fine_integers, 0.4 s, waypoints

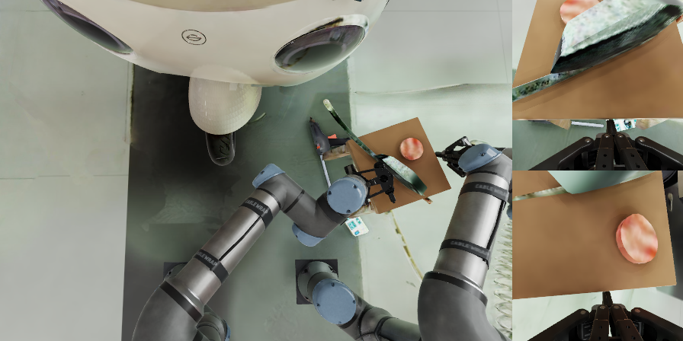R 446 -607 363, 28 41 -87, 86 30 42, 1. L 358 -346 360, 15 -46 -88, -95 -32 1, 0. Camera 299 -2 1206, 12 -2 -99, -1 -100 2
44637,-60670,36319,16720,25236,8120,67,35792,-34568,35957,22679,-16208,5757,43

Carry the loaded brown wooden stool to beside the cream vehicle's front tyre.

43886,-56584,36323,16780,25265,8251,0,35060,-31137,36543,22547,-16188,5959,1
